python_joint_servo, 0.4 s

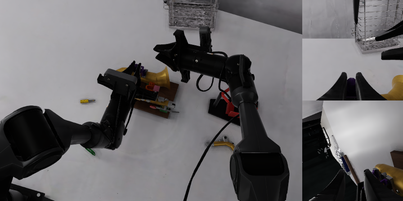R joints 17 148 -121 79 59 3, 500 75 127, 12 93 -35, -31 -31 -90, 21. L joints -41 121 -47 -46 -63 16, 442 126 108, 98 4 -21, 3 -100 -4, 10. Camera 91 -45 899, 32 12 -94, 34 -94 0
right.servo_j([0.288, 2.582, -2.115, 1.370, 1.024, 0.045])
right.gripper.move(0.021)
left.servo_j([-0.724, 2.105, -0.824, -0.808, -1.102, 0.271])
left.gripper.move(0.010)

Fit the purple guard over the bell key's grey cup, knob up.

right.servo_j([0.289, 2.582, -2.115, 1.370, 1.024, 0.044])
right.gripper.move(0.000)
left.servo_j([-0.723, 2.101, -0.815, -0.801, -1.072, 0.272])
left.gripper.move(0.000)
